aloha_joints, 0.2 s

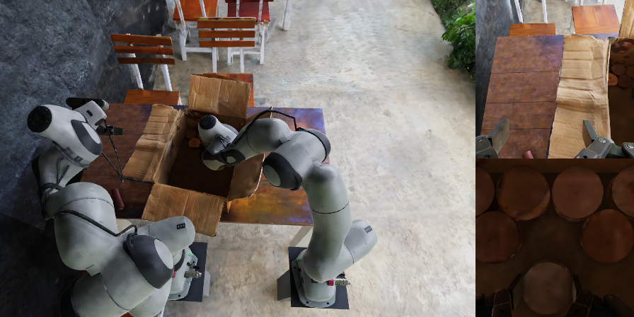R joints 33 39 10 -104 -21 145 67, 501 162 26, 14 -2 -99, -15 -99 0, 59. L joints 22 -41 16 -148 -9 132 42, 379 526 389, 49 -1 -87, -2 -100 0, 87. Camera -188 20 1242, 49 2 -87, 5 -100 0
[0.386, -0.712, 0.272, -2.591, -0.158, 2.298, 0.732, 0.99, 0.581, 0.679, 0.180, -1.808, -0.371, 2.531, 1.176, 0.67]

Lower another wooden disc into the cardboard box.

[0.386, -0.712, 0.272, -2.591, -0.158, 2.298, 0.732, 0.99, 0.581, 0.674, 0.179, -1.809, -0.370, 2.525, 1.176, 0.45]
